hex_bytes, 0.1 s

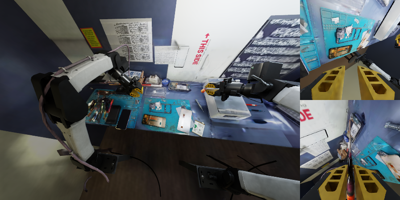R 299 377 301, -56 58 59, 10 76 -64, 10. L -83 397 295, 65 70 -30, 76 -64 16, 24. Camera 554, -5 85 53, 100 5 0

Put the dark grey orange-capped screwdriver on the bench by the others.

8A48217AB7A886F835FFF80477A7C68668297EFC09
